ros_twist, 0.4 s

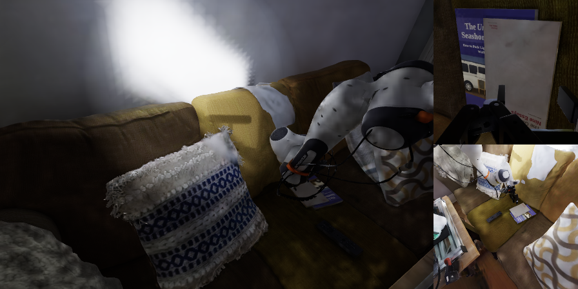R 592 -72 226, -11 -52 -85, 12 84 -53, 62. Camera 71 738 999, 69 -45 -56, -50 -86 8

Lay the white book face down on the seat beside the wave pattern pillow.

twist: {linear: {x: 0.012, y: -0.002, z: 0.000}, angular: {x: -0.04, y: 0.00, z: -0.01}}
gripper: {position: 0.062}
